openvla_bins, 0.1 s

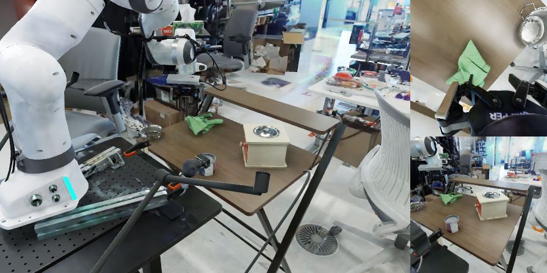R -79 -125 1309, 1 89 46, -98 -7 16, 89. Camera 600, 0 -88 -47

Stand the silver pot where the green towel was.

113 137 120 128 125 127 255
